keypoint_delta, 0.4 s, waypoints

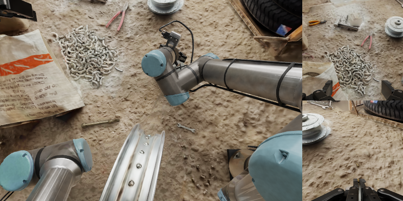R 119 641 435, 37 69 62, 86 0 -51, 6. L -335 320 315, 1 86 51, 100 -1 -1, 88. Camera 770, 0 96 29, 100 0 0

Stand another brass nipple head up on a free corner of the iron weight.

R501526500505500497495500503 L500500500505500500496500500
